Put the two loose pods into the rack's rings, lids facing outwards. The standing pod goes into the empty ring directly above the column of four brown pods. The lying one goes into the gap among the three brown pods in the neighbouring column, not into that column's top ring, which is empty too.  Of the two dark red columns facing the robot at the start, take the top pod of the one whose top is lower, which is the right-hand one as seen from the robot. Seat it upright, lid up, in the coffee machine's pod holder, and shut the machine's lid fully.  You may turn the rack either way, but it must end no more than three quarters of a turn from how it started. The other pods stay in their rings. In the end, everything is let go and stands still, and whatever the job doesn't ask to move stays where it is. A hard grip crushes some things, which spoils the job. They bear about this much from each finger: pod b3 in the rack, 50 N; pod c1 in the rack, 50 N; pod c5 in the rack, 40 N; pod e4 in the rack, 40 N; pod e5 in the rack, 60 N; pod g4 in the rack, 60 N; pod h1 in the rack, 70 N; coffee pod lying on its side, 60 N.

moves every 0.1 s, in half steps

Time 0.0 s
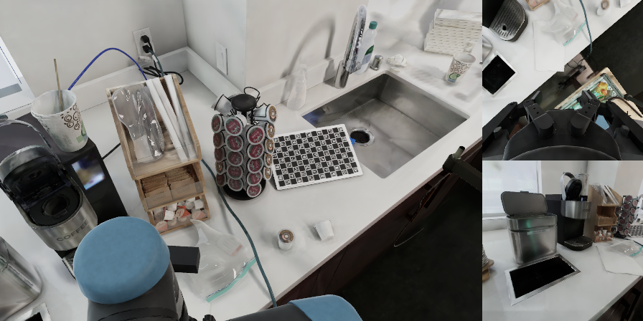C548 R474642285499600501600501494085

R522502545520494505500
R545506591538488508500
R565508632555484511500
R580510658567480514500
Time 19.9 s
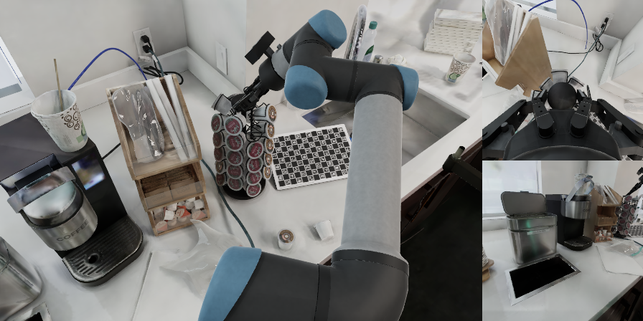C548 R501637424444579526543500590064

R500502500500500500476
R500502500500520500476
R502502502500538500490
R502502502500556500490
R502502502500568500490
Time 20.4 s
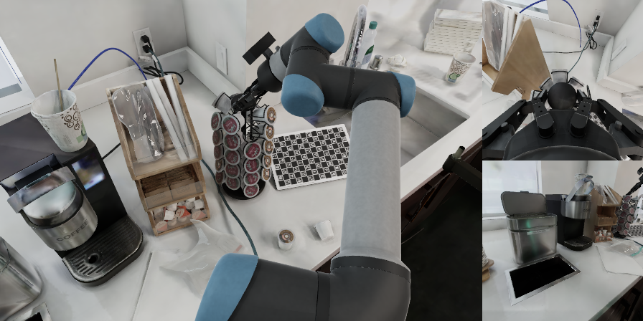C548 R501637424448579533554500584064

R502502502500574500490
R504502500500578500490
R504502500500578500490
R504502500500580500490
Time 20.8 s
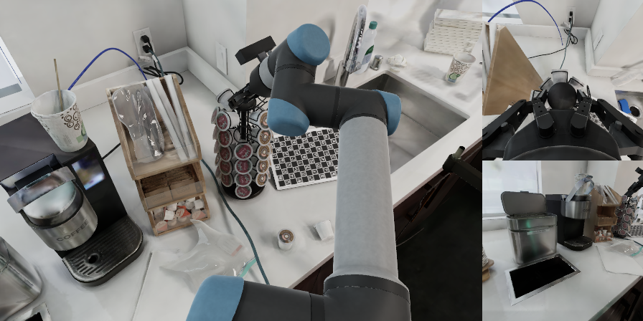C548 R501637425461579548578500563064

R504502500500580500490
R504502500500580500490
R504502500500580500490
R506502500500580500490
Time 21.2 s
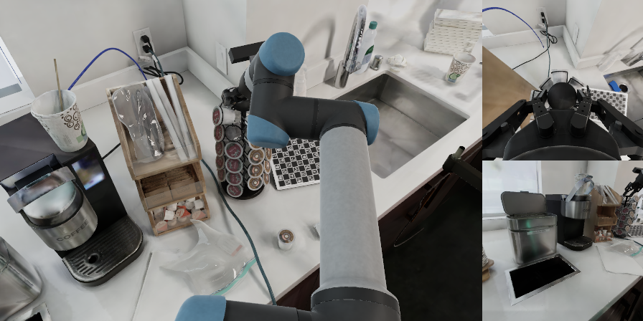C548 R502637425479579558594500534064

R506502498500580500490
R506502498500580500490
R506502498500580500490
R504502498500580500490
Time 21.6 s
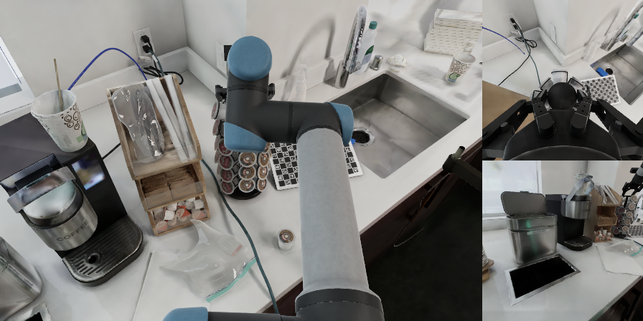C548 R502637425500579561600500501064

R504502498500578500490
R504502500500578500490
R504502500500574500490
R502502500500572500490
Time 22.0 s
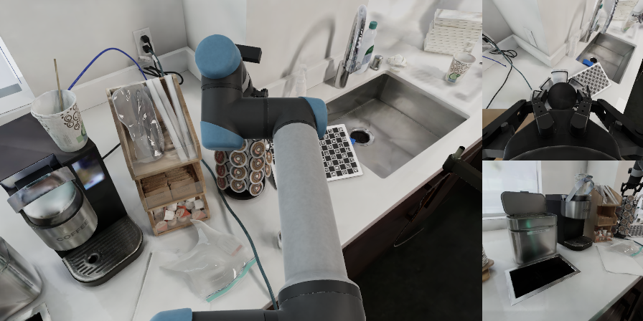C548 R503637425519579558595500468064

R502502500500566500490
R500502500500560500490
R500502500500554500490
R500502500500548500490
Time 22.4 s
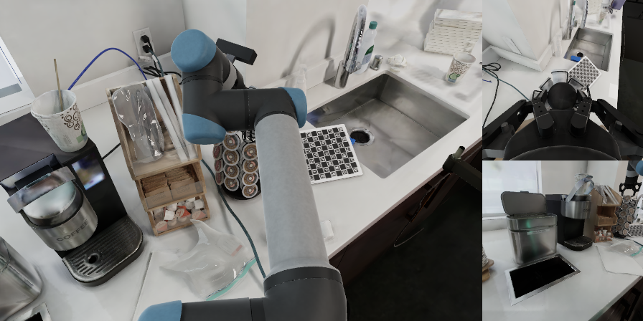C548 R503636424534579552583500445064

R500502500500544500490
R500502500500540500490
R500502500500536500490
R500502500498532500490
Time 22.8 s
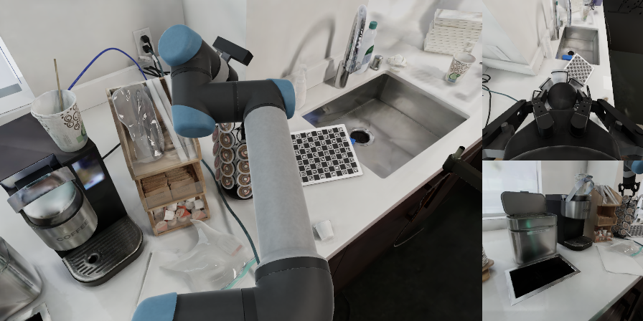C548 R504636424542579545572500431064

R500502502498524500490
R498502502498516500490
R498502502500508500514
R500502502
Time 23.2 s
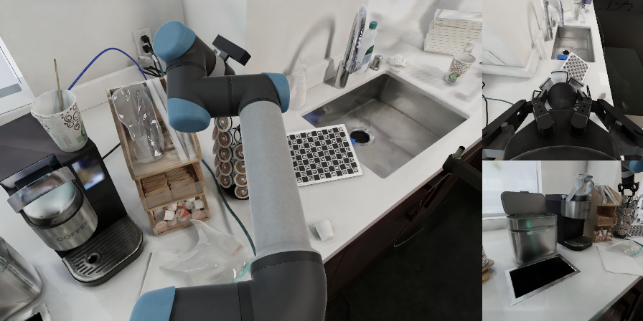C548 R504636424546579541567500425064

R500504502500502500506
R500504502500500500506
R500504502500500500510
hold
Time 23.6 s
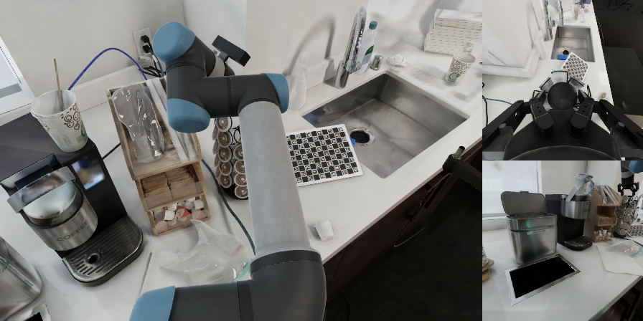C548 R503637424546579541566500425070

R500500502500500500510
R500500502500500500510
hold
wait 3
R502472498
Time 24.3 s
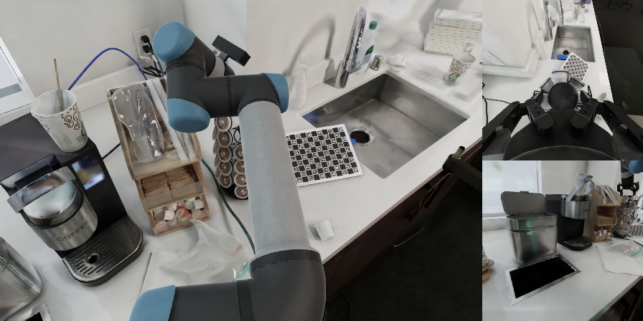C548 R503637424546579541566500425080

R500444498
R513422477496500504500
R525408453494498506500
R549428406487496513500
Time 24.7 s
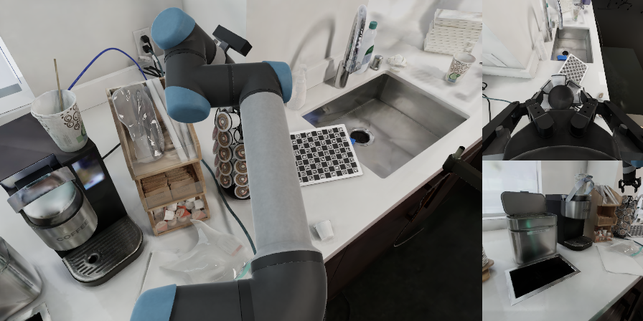C548 R504630422545580540567500425080

R571446366483494519500
R587468332479494523500
R596484311477494525500
R599510303474494529500
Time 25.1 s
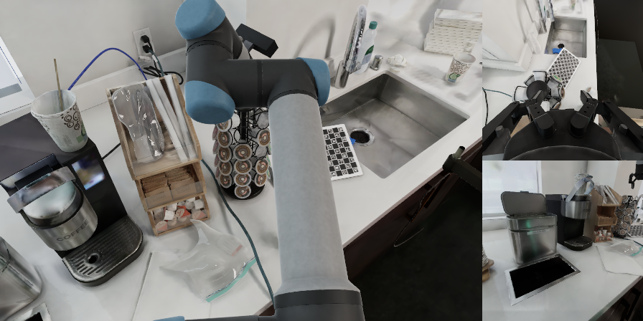C548 R514625405537586534568499427080

R599532299472494531500
R592572315470494532488
R583604328470494532488
R568642357470496532488
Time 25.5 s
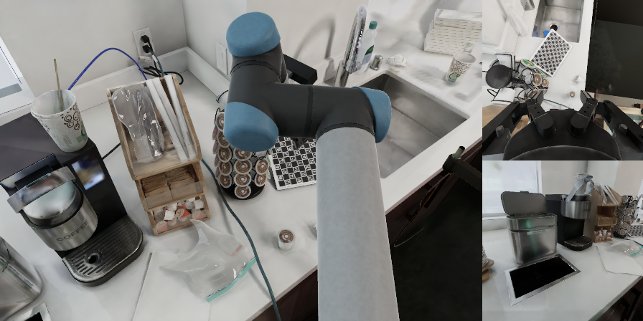C548 R525632383525594524570499429074

R552668383472496531490
R537690414474498529500
R525702437475498527500
R516710455477500525500
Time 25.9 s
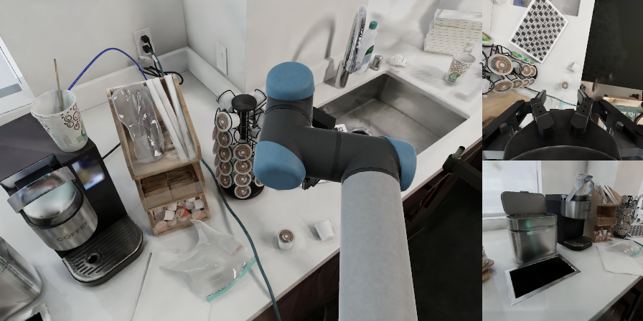C548 R531654372513598513571500430068

R512714467479500523500
R509718474479500523500
R507720478479500521500
R505670484483500517500
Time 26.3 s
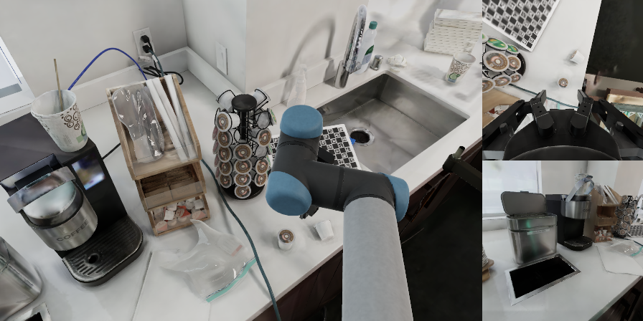C548 R532679369504600504572500430068

R503616488489500511500
R501568490494500506500
R500536494
R500518494
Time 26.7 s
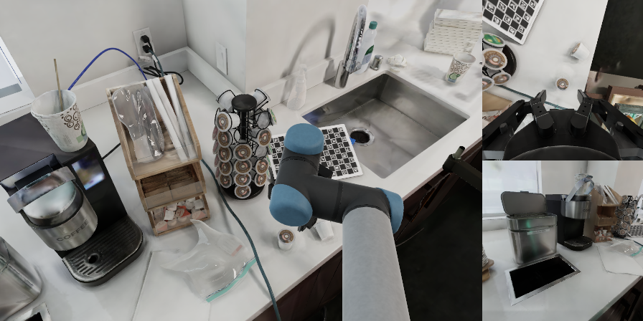C548 R532690368501600500572500430068

R502510496
R502506496
hold
hold
